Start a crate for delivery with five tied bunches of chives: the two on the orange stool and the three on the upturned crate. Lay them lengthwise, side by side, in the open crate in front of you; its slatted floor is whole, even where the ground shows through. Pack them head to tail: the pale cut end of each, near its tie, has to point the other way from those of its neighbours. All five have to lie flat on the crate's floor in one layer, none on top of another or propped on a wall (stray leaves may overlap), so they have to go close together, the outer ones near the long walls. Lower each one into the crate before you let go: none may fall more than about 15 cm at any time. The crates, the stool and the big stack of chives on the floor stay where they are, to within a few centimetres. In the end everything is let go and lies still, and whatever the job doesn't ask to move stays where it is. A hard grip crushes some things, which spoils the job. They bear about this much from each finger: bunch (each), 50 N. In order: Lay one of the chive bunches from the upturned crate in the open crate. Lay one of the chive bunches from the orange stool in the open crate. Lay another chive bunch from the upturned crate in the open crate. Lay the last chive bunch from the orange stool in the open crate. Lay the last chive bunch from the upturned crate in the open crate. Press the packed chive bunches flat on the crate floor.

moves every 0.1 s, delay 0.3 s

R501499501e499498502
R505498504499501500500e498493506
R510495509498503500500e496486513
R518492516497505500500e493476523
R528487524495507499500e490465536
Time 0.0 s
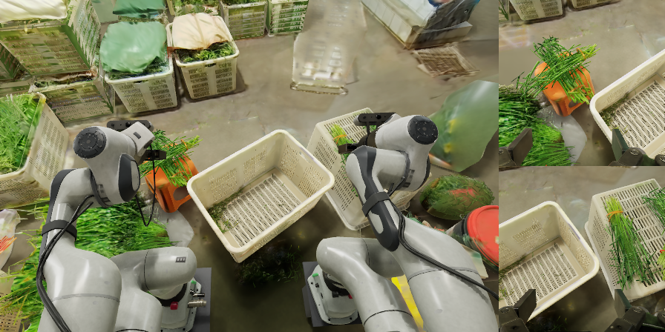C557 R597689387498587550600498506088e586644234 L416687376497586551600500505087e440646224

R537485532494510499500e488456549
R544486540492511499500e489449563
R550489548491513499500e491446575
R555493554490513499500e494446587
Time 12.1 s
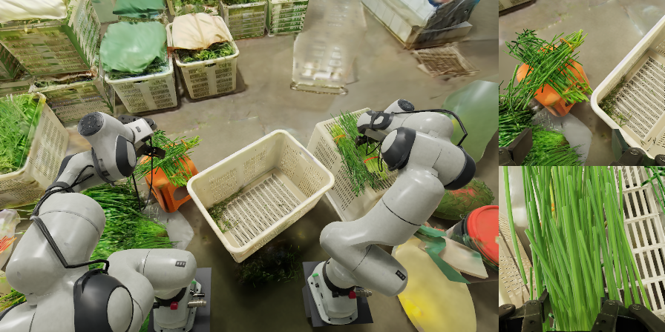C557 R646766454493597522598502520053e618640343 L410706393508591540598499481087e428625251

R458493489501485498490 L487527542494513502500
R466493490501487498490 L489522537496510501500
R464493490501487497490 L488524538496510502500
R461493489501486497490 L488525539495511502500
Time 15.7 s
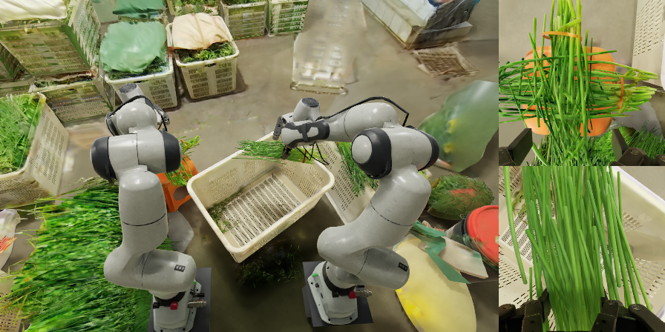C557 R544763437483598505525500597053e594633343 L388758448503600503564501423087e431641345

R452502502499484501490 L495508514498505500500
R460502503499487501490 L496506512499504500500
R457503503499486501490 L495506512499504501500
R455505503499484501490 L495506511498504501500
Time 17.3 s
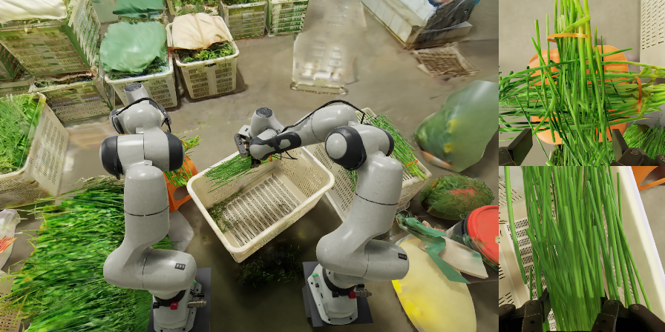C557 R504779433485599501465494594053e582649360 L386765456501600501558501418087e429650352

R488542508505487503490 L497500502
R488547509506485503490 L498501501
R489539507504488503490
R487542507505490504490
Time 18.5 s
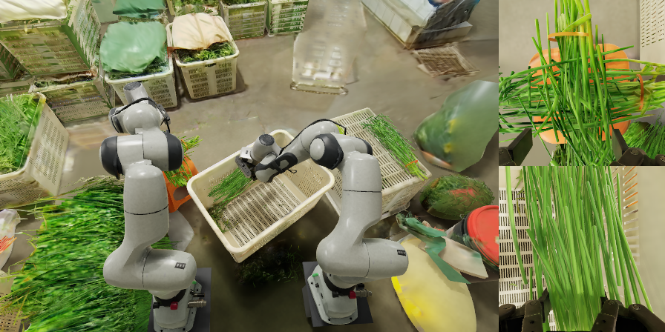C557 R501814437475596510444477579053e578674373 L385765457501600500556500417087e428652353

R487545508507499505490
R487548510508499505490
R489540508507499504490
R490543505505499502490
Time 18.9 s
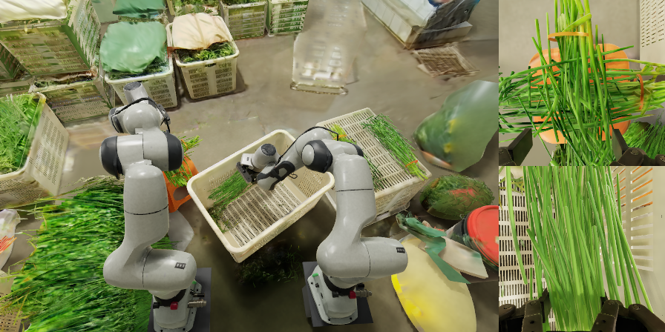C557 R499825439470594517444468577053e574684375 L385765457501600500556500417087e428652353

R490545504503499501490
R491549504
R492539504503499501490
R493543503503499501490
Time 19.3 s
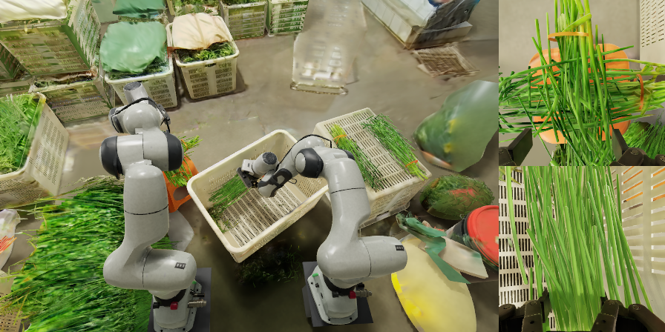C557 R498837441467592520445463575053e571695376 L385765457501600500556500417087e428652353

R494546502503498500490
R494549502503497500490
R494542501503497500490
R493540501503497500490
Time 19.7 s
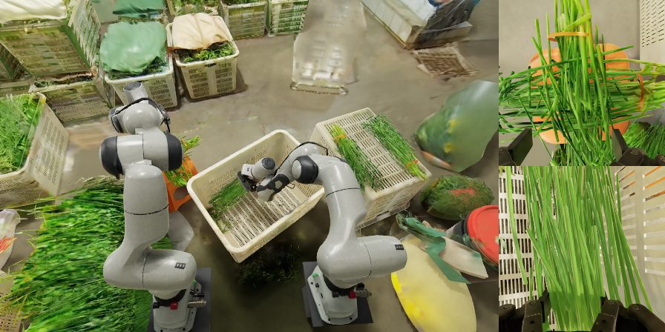C557 R497847441467592521447463576053e569704375 L385765457501600500556500417087e428652353

R492535500502497500490
R491531500502497500490
R491527499502497500490
R492524499
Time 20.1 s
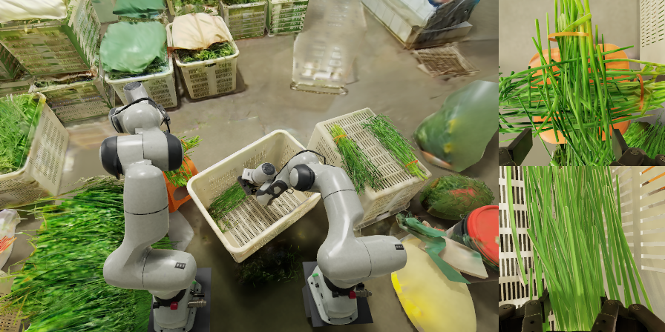C557 R498859442467592522447462576053e569717373 L385765457501600500556500417087e428652353

R493521498
R493519497
R493517496
R493517495
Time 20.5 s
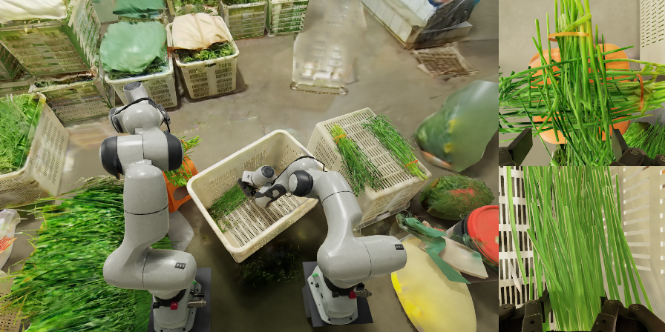C557 R497865442467591523446462575053e569725371 L385765457501600500556500417087e428652353

R493517495
R493516494e489515491
R493514493
R492511493
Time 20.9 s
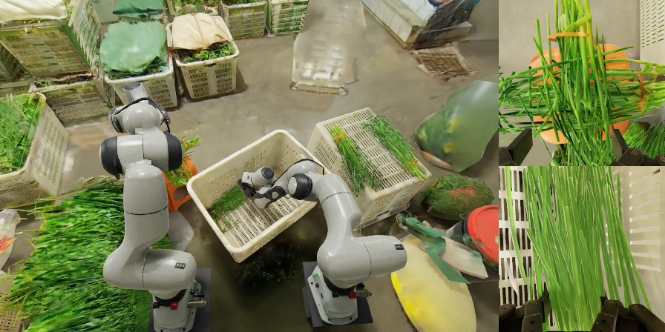C557 R497868443467591523446461575053e569728369 L385765457501600500556500417087e428652353

R492509493
R493509492
R493509492
R494508493
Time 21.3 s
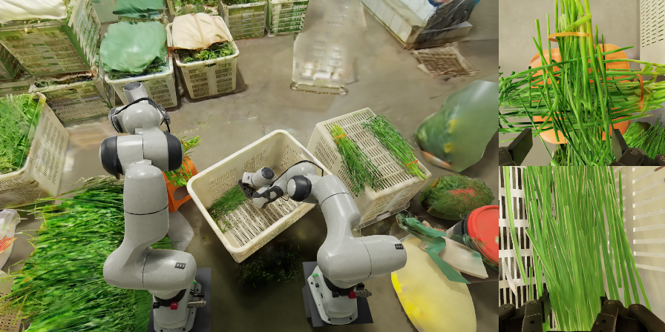C557 R497869444466591523446461575053e568730369 L385765457501600500556500417087e428652353

R496507494
R499504497
R501502500
R503500501
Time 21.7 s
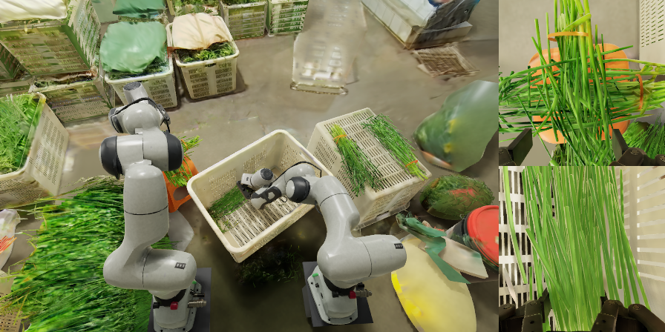C557 R496870442466591522445461574053e567731368 L385765456501600500556500417087e428652353

R503499502
R503498502
R502498502
R502498502
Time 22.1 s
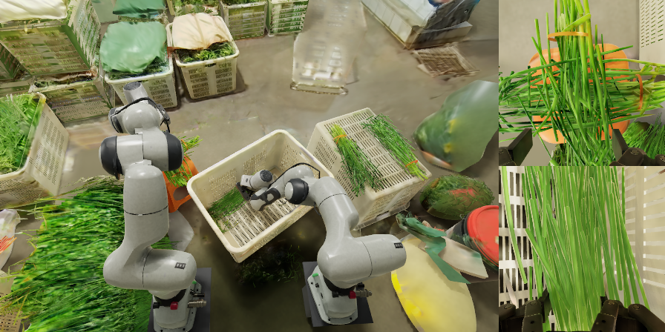C557 R495872441466591523445461573052e566732367 L385765456501600500556500417087e428651353

R501498501
R501498501
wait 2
R500498500499501501514 L499515502500499501500
R500498500499501501511 L498530503
R500498500499501501511 L497544505500498501500
R499498499499501500507 L497542508
R499500497 L497548510
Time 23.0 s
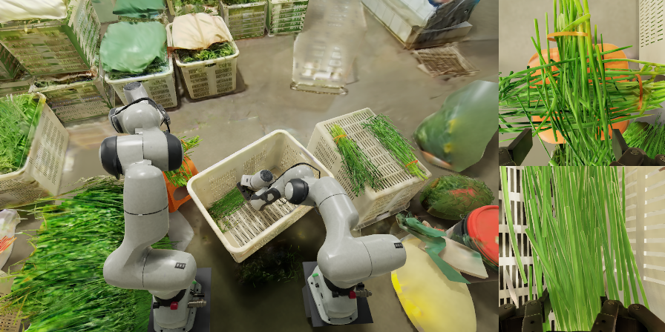C557 R496872442466591523444461573054e566732367 L385766456501600500556500417087e428652353

R499501496 L497550512501497499500
R499501496 L497549514501497499500
R502491494 L497552515502497498500
R506481491 L497554516502498498500
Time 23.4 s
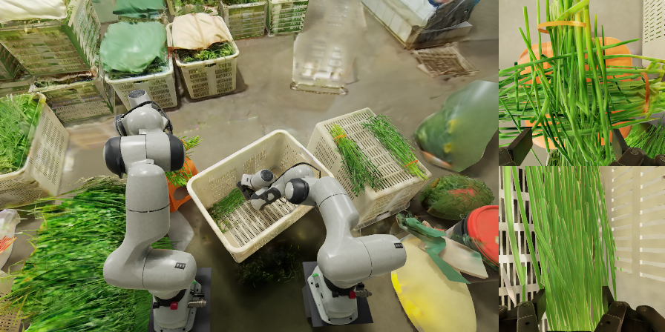C557 R496871442466591524445460574063e566732367 L385776455499600498556499417087e429656356

R507478491 L498546516502498498500
R511467489 L499541516502498497500
R515460486 L499536517503498497500
R517455482496499497500 L500528517503498497500
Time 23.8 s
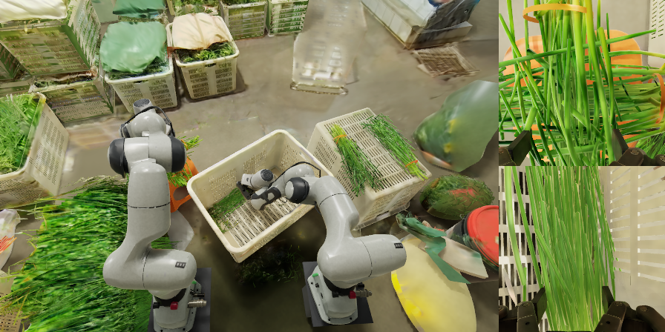C557 R496869442465591524446460574063e566729368 L384789454498600498557499418087e428662359

R517452479495499496500 L500522516503498497500
R516449478494499495500e499425511 L500518515503498497500
R515460480494499495500e499439507 L500514515503498497500
R515460479494499495500 L500512514503498497500
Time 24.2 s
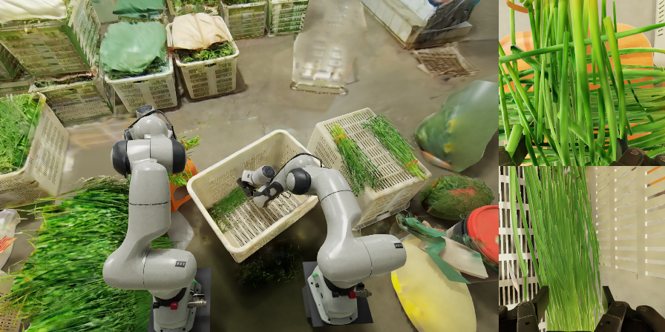C557 R496860442465590524446459574063e566719372 L384796454497600497557499418087e427667361

R515460479494498494500 L500511514503498496500
R515457480494499494500 L500511513503498496500
R514465483495499495500 L501511513503498496500
R513462485495500496500 L501511513502498497500
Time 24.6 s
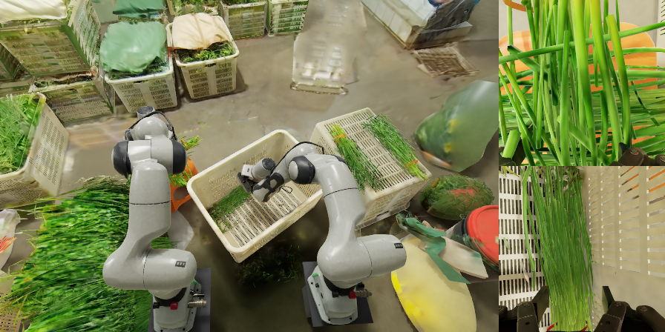C557 R497845440467592520446464576063e566700375 L384798455497600498557500418087e426668362

R512459485495500496500 L500510512502499498500
R511455485494501496500 L499507511
R510463487495501497500 L500503508
R509460488494503497525 L500499505501500499460
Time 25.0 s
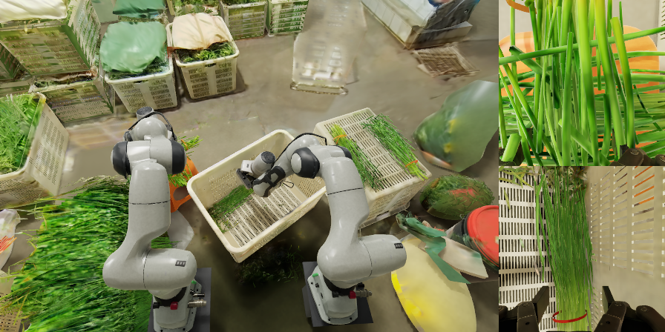C557 R499834437470594517443469576063e567687374 L384800456499600499558499419087e426670362

R509458489494505496525 L501496502500501500460
R508454490493507496525 L501495499500501500460
R507462492495506496512 L499496499500501500460
R507459494495506497500 L496496503502501501460
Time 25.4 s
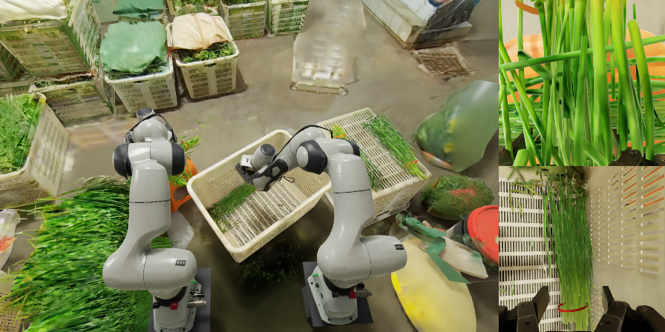C557 R500822435473595513442473577070e569676372 L384802458500600500559500419078e425673363

R507458494494507497500e512466487 L496497503502500501460
R507454495493508497500 L496497503502500501460
R508462497495507497500 L496497503502500501460
R508459498495507497500 L496497503
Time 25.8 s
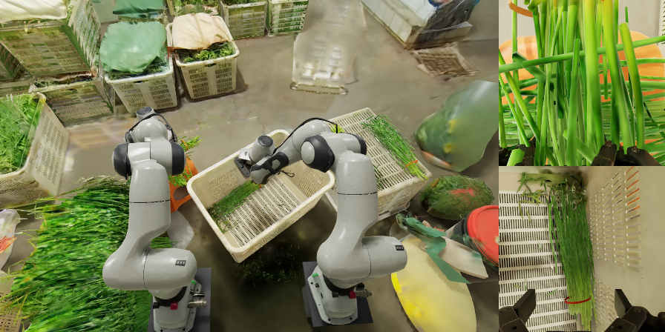C557 R500810434477597510445479581088e571666369 L385802457501600498559498419055e425673363

R507458498495507497500 L496497503
R505454497494508497500 L496497503
R505461499496507497500 L496497503
R506450500495508497500 L496480503
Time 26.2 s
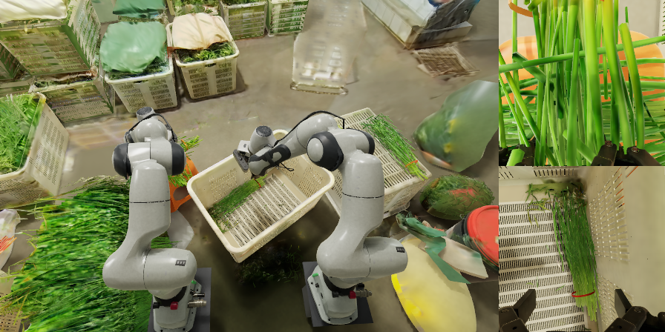C557 R501800433480598506449484584088e573659366 L385802457501600498559498419055e425673363

R506440500493510496500 L496462503
R506436500493511496500 L504440499
R505435504494510496500 L512422493
R504454507496508498500 L513431487
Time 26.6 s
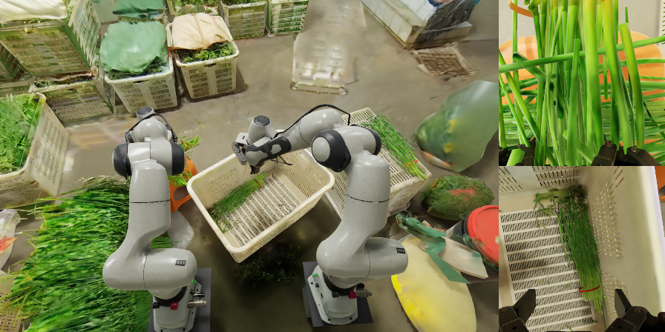C557 R501786432483599501454491588088e574651361 L385801458501600499559498419055e425672363

R502472508498506499500 L516441478
R502488509499505500500 L514455472496500502490
R501496509499504501500 L512466471496500503490
R501497509499504501500 L510471472496499503490
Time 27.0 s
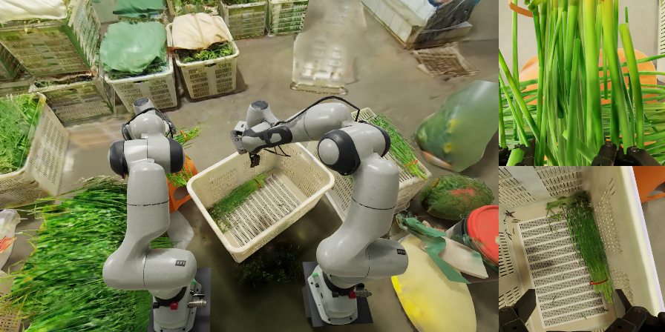C557 R502768430487599496460499592088e575643354 L386787462502600503558501419054e426665360

R500496510499503501500 L508473475496499503490
R500495510499503501500 L506474477497498503490
R499495511499503501500 L505474478497498503490
R499494511500503501500 L504474478497498503490
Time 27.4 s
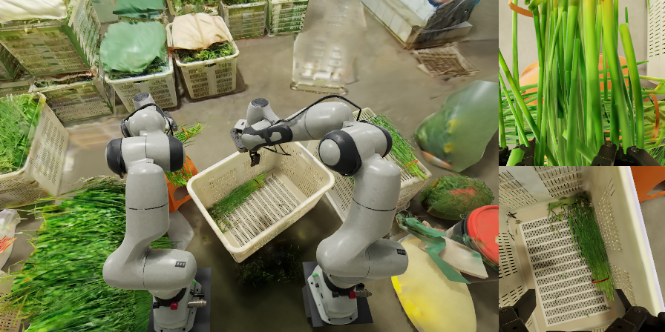C557 R503767430488599495461500592088e576641353 L390780460503600503557501418054e428659357

R499494512500503501500 L504475478497499503490
R499493511500503501500 L504475478497499503490
R499494511500503501500 L504477478497498503490
R499494511500503501500 L502480479496498503490
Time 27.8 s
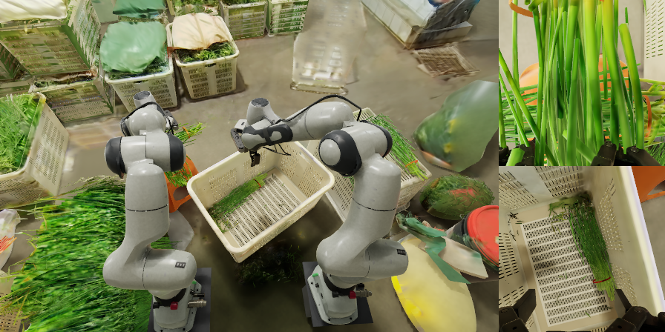C557 R503767430488599495461500592088e576641353 L392777459503600503557501418054e429656356

R499494511500503501500 L501482480496498503490
R500494511500503501500 L500483481497499503490
R500495510 L499484482497499503490
R499498507 L499484482497499503490
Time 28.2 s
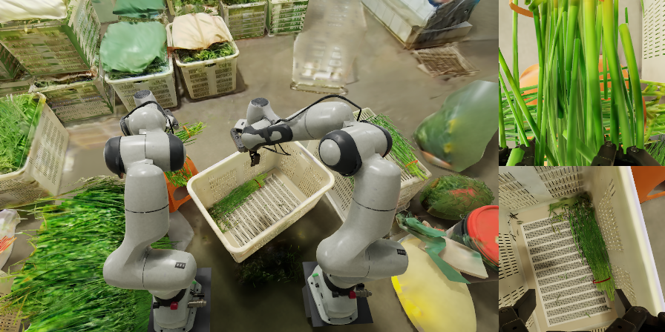C557 R502766430488599495462500592088e576641353 L393775458502600503558501418054e429654355

R498501504 L501484484498499502490
R497503501 L502487487
R497504500 L502492491
R497504500 L501497495
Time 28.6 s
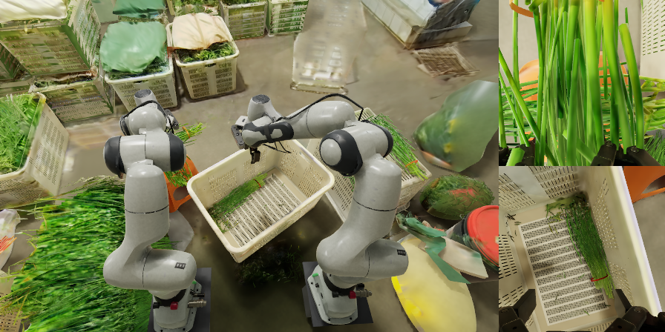C557 R503764432487599495464500593088e576641353 L393774457501600501558501418054e430653354

R498504501 L499502499
R499503502 L498504502
R499502502 L498504505
L498503506
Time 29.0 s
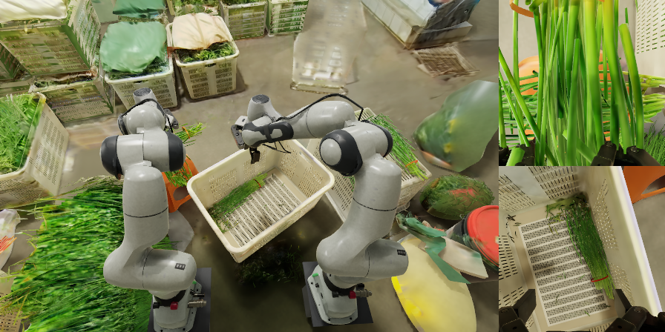C557 R503764432487599495464500593088e576642354 L393770453500600500558500419054e431649351

L498503506
L498503506
L498503506
L498503506
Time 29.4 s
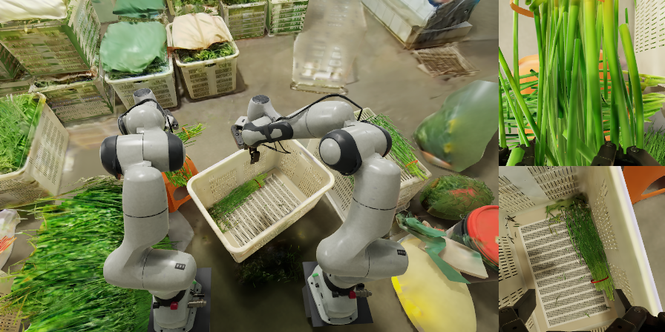C557 R502765433487599494464500593088e576642354 L393770452500600500558499419054e431649351

R515499501500503500500 L511497500
R530498501500506500500 L524491494
R545498502500509501500 L536485487
R542497499500508501500 L534484485
R547496495501508501500 L539485477
